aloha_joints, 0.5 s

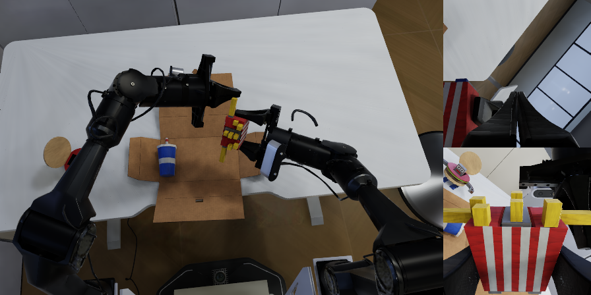R joints 5 86 -39 -72 -62 -2, 321 -69 202, 46 88 -12, 64 -24 73, 60. L joints -24 105 -100 -62 58 -51, 378 -64 257, 19 -87 -46, 65 -24 72, 0. Camera 31 -22 854, 36 -2 -93, -7 -100 -1
[-0.423, 1.839, -1.742, -1.086, 1.004, -0.898, 0.00, 0.093, 1.495, -0.685, -1.248, -1.089, -0.033, 0.60]

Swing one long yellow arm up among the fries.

[-0.481, 1.738, -1.664, -1.045, 0.956, -0.962, 0.00, 0.096, 1.494, -0.685, -1.248, -1.087, -0.034, 0.20]
